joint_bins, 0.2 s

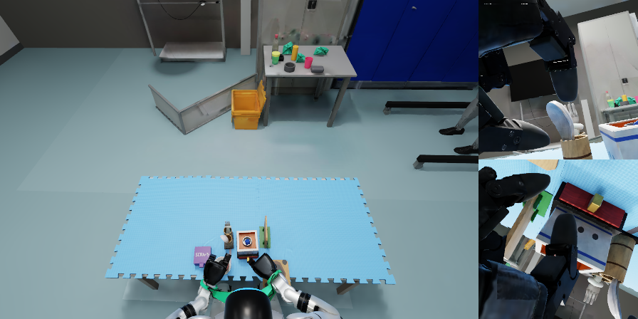R joints -15 -44 59 -20 -67 23 -6, 249 -50 82, 34 8 -94, 51 82 25, 28, tips -3 64 134, -3 100 132, -43 38 56. L joints -5 48 -53 -13 58 32 50, 273 97 130, 82 -14 -56, -39 59 -71, 33, tips 10 -66 133, 8 -103 134, -38 -38 67. Camera -45 6 1182, 64 2 -77, -1 -100 -3

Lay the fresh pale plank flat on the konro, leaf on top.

154 110 101 112 174 127 118 84 128 128 128 128 128 128 128 128 128 100 120 107 126 165 128 87 75 128 128 128 128 128 128 128 128 128
